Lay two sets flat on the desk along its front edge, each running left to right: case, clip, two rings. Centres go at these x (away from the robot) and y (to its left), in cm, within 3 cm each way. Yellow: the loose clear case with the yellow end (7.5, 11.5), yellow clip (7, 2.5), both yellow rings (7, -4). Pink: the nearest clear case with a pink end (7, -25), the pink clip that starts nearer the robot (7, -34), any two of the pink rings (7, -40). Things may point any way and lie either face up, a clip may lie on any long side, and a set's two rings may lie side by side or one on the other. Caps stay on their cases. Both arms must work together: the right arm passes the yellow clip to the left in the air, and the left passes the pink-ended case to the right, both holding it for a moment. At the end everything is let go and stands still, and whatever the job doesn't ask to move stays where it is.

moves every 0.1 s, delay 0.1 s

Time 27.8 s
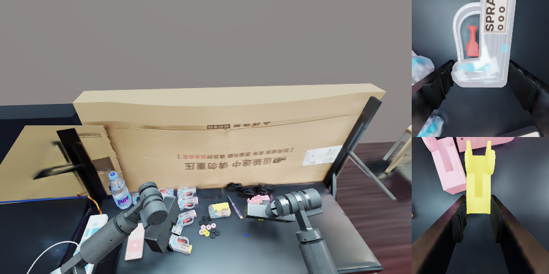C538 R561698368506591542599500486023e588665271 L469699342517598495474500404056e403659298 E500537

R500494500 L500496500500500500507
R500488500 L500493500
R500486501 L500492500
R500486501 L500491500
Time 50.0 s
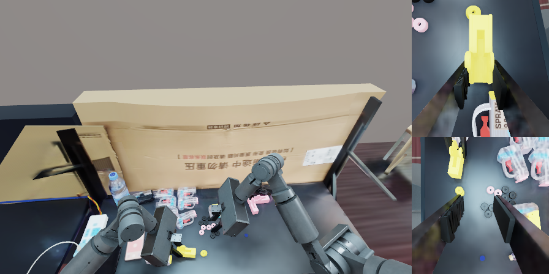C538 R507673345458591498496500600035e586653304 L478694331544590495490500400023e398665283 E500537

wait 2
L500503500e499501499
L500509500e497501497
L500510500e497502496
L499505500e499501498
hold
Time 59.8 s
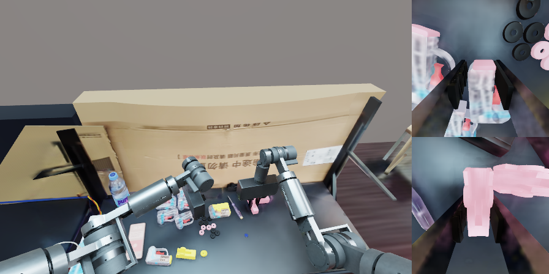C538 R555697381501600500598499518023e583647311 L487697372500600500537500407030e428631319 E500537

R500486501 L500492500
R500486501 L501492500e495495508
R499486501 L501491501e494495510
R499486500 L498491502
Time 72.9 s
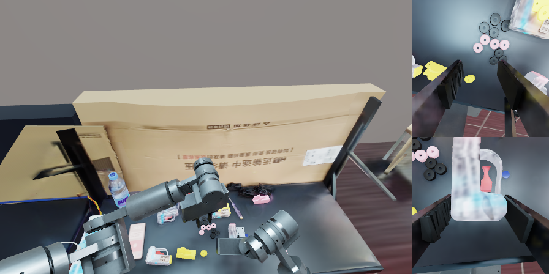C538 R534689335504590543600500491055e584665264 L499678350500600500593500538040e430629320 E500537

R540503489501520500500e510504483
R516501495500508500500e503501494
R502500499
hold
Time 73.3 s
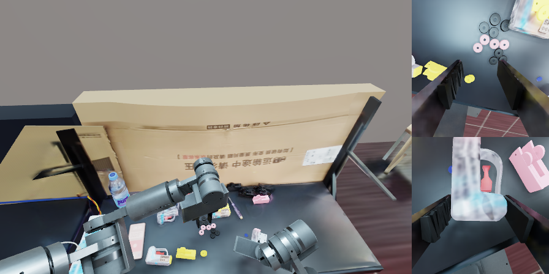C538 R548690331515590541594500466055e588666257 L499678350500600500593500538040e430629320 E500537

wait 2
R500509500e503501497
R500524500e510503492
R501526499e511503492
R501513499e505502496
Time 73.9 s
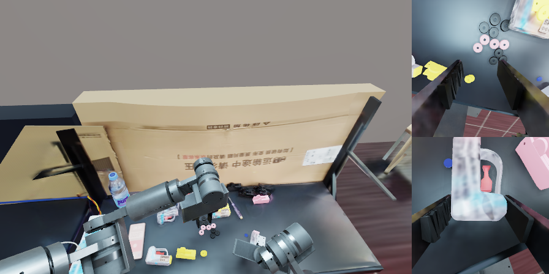C538 R548696331515590541594500466055e590667255 L499678350500600500593500538040e430629320 E500537

R500503499
hold
hold
hold
R500500500500500500514
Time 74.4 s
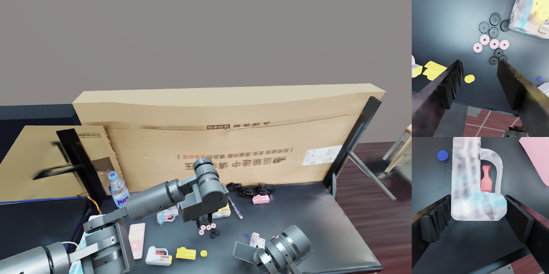C538 R548699331515590541594500466055e591667254 L499678350500600500593500538040e430629320 E500537

R500500500500500500513
hold
hold
hold
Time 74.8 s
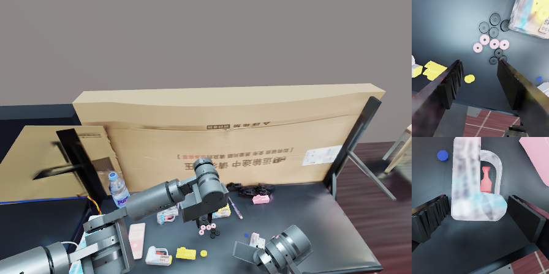C538 R548699331515590541594500466069e591667255 L499678350500600500593500538040e430629320 E500537

hold
R500494500
R500488500
R500486501
R500488501
R500494501
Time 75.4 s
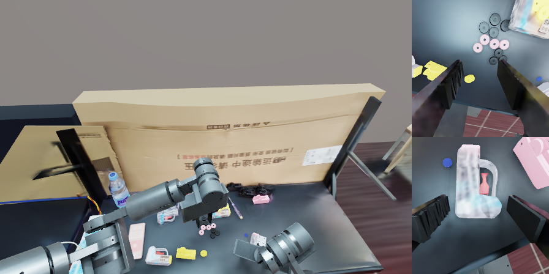C538 R548694330515590541594500466069e590667256 L499678350500600500593500538040e430629320 E500537

hold
hold
hold
R500494500500500500460
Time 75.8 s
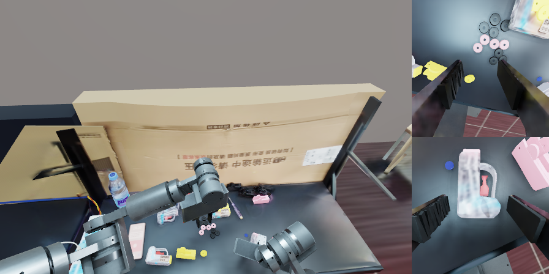C538 R548693331515590541594500466069e589666256 L499678350500600500593500538040e430629320 E500537

R500488500500500500460
R499486500500500500481
R499486501500500500492
R499491501
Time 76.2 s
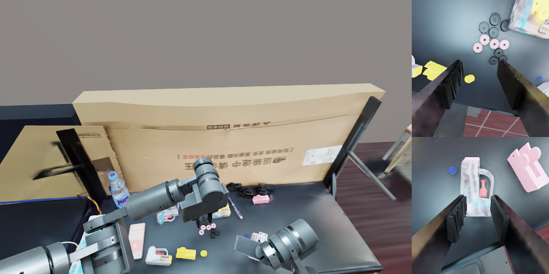C538 R548688330515590541594500466027e587666258 L499678350500600500593500538040e430629320 E500537

R500497500e502501507
Re504501506
hold
hold
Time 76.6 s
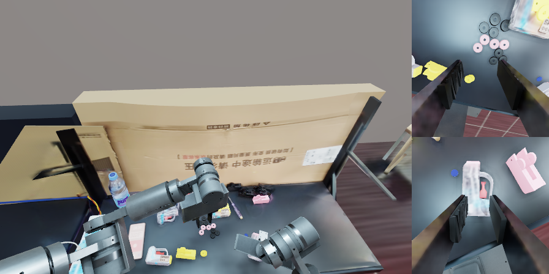C538 R548687331515590541594500466025e587666260 L499678350500600500593500538040e429629319 E500537

hold
L493499501500499500500e496505499
L472497505500494499500e486520493
L444496511500487498500e474536485
L418498514500480498500e465544479
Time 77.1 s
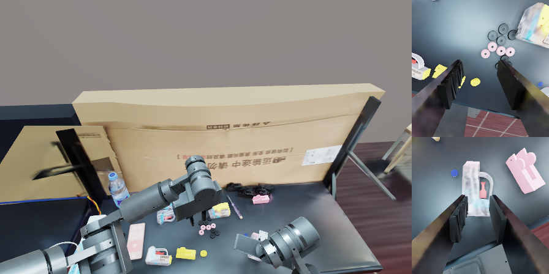C538 R548687331515590541594500466025e587666260 L489677352501600501590499544040e425634317 E500537

L403504510499476500500e463543475
L407507503498476501500e468535475
L435505498499483501500e479522482
L475503498500494500500e491509493
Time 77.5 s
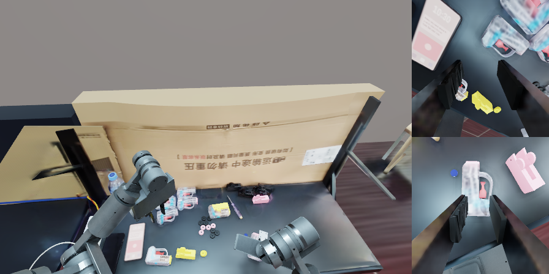C538 R548687331515590541594500466025e587666260 L452677356500600501570500571040e412650308 E500537

L497502500
hold
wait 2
R498501503e498499503
R494504510498502501500e494497510
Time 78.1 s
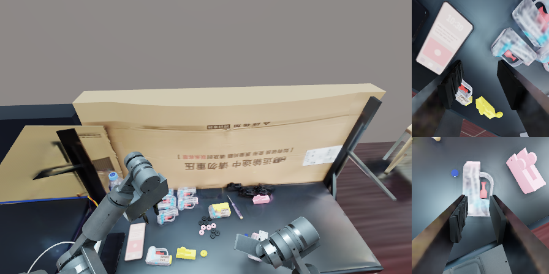C538 R548687331515590541594500466025e586665261 L448678356500600501568499573040e410652307 E500537

R489507519497505502500e488494519
R483508527496507503500e482490527
R478509532494508504500e478486533
R474508534492509505500e475482538
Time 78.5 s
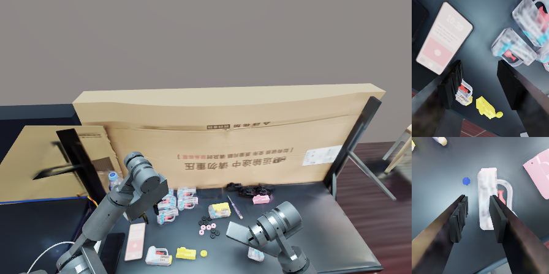C538 R542691340515593534591501458025e581662269 L448678356500600501568499573040e410652307 E500537

R470506534491510505500e474478540
R467504531491510506500e474474540
R465500527490510507500e476472538
R465497522490509507500e477470536
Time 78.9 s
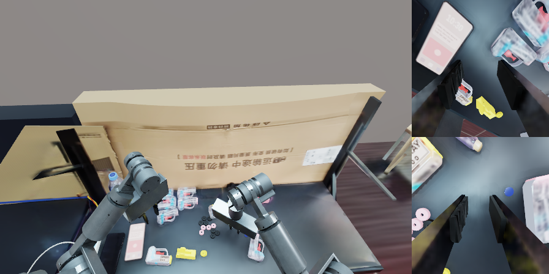C538 R529694353511598519583502444025e571653286 L448678356500600501568499573040e410652307 E500537

R465493516490507507500e480470532
R468492510491506506500e483472527
R473491506493505504500e486476522
R479492503494504503500e490481516
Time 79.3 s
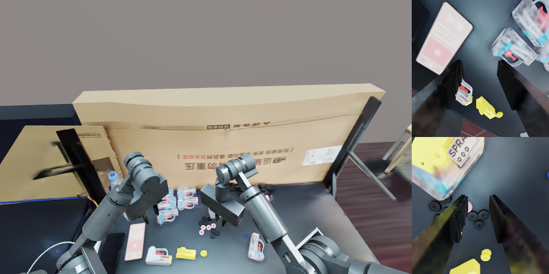C538 R515692359503600504576501435025e563641298 L448678356500600501568499573040e410652307 E500537

R488495502496502502500e494488509
R496498500e498497502
hold
hold
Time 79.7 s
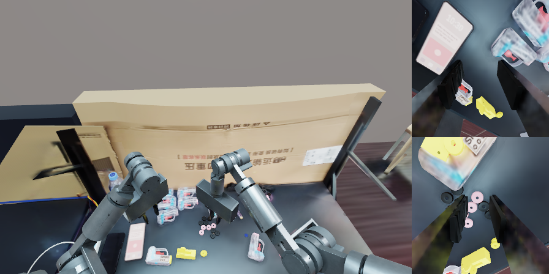C538 R510690360500600499575499433025e561637302 L448678356500600501568499573040e410652307 E500537

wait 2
R499511501500501500500e502503498
R498531501500503500500e504507496
R499533500500503500500e505508496
R501517499e503504498
R501503499
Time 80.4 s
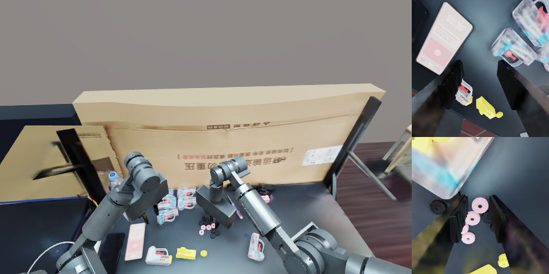C538 R510700360500600500572500431025e562638301 L448678356500600501568499573040e410652307 E500537

hold
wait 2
R500500500500500500495
R500500500500500500495
R500500500500500500494
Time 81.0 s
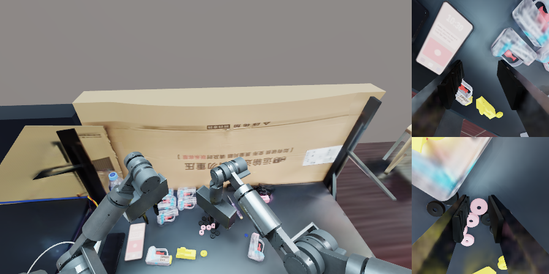C538 R510700360500600500572500431022e562639301 L448678356500600501568499573040e410652307 E500537

R500500500500500500495
hold
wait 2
R500494500
R500488500
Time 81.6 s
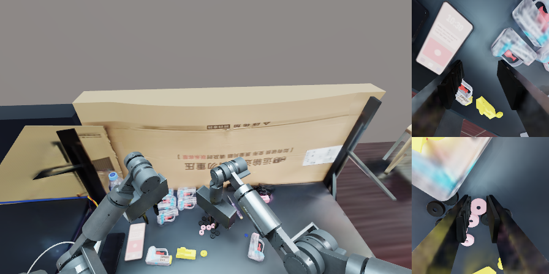C538 R510700360500600500572499431018e562638301 L448678356500600501568499573040e410652307 E500537

R500486501
R500486501
R499486500e505499509
R499486500e506499510
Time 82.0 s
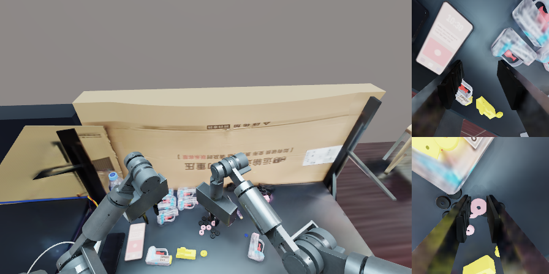C538 R510694359500600499572499431018e561637302 L448678356500600501568499573040e410652307 E500537

R502490503
R500495501
hold
hold
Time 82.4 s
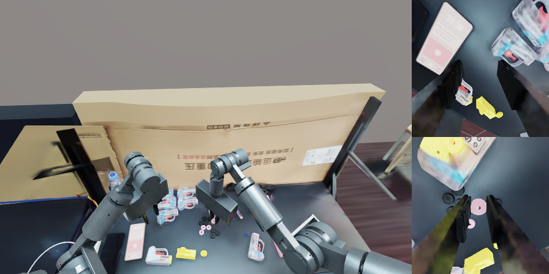C538 R510690360500600500572500431018e563637305 L448678356500600501568499573040e410652307 E500537

hold
R505501502e504503501
R520502507499500502500e516511505
R539504511498499504500e532521508
R556505512499497504500e547528509
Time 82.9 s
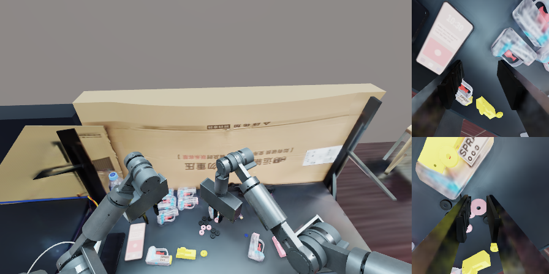C538 R516691362498600498573501431018e568641306 L448678356500600501568499573040e410652307 E500537

R570505509500494504500e560533508
R580503502501491503500e570533504
R587501492503487501500e578531500
R587499482503484499500e582525495
